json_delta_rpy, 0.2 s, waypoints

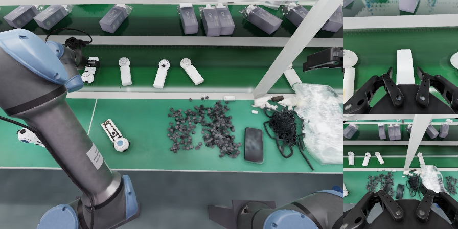R 377 -363 416, 47 -1 -88, 0 -100 1, 88. L 732 472 18, 52 0 -85, 0 -100 0, 74. Camera 77 0 752, 44 2 -90, 2 -100 -1

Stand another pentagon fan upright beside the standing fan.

{"left": {"position": {"x": -0.2, "y": -0.1, "z": -0.3}, "rotation": {"roll": 0.0, "pitch": 0.1, "yaw": 0.0}, "grip": 0.38}}
